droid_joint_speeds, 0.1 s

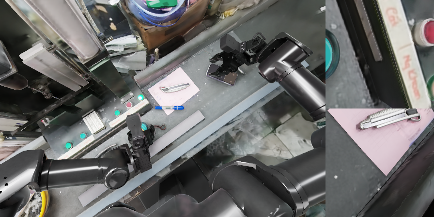R joints 61 -71 -44 -95 -34 16 58, 339 -528 78, 36 43 -82, 74 -67 -3, 60. L joints 100 173 55 -122 128 -24 75, 288 -100 30, 47 -17 -87, -33 -94 1, 80. Camera 192 -151 758, 17 -11 -98, -56 -83 0

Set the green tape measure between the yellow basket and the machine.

[0.10, -0.39, -0.28, 0.29, 0.20, 1.11, -0.01, 0.43, 0.16, -0.12, 0.13, 0.02, -0.13, 0.12, 0.07, 0.56]
